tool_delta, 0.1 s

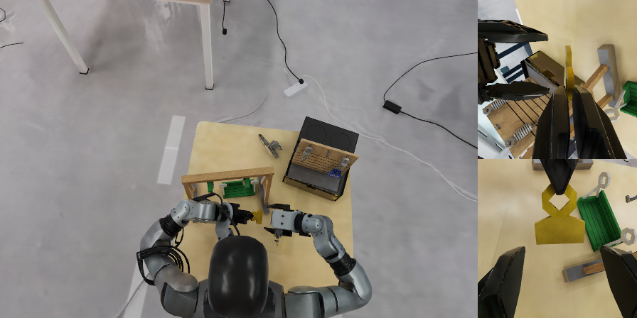R 112 924 224, -73 63 27, 16 -23 96, 58. L 53 911 226, 74 66 10, -66 70 28, 4. Camera 1073, 2 91 42, 100 -2 0

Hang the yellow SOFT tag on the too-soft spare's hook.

R502500483501501500501 L500500500500500500496
